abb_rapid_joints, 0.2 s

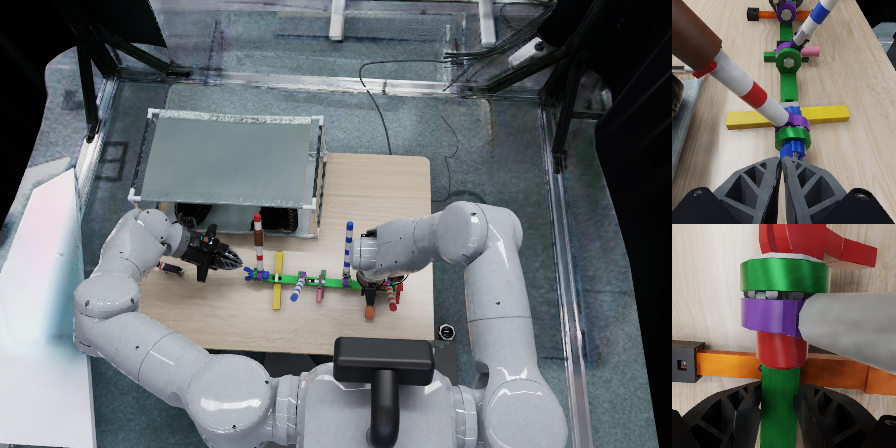R joints 6 -95 -61 -87 -85 -29 -8, 335 -9 28, 0 0 -100, -100 2 0, 22. L joints 18 -28 27 -57 -50 -36 -65, 356 326 94, -5 -71 -71, -100 5 2, 0. Camera -23 53 1304, 38 2 -92, 5 -100 0
T_ROB_R: MoveAbsJ [5.6,-95.2,-61.2,-87.0,-85.2,-29.1,-8.0], vmax, fine, tool0;
T_ROB_R: g_MoveTo 22.1;
T_ROB_L: MoveAbsJ [18.0,-28.1,27.4,-57.0,-50.4,-35.5,-65.2], vmax, fine, tool0;
T_ROB_L: g_MoveTo 0.0;

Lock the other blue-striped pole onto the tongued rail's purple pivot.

T_ROB_R: g_MoveTo 9.1;
T_ROB_L: MoveAbsJ [17.6,-27.7,27.2,-56.8,-50.7,-35.6,-65.5], vmax, fine, tool0;
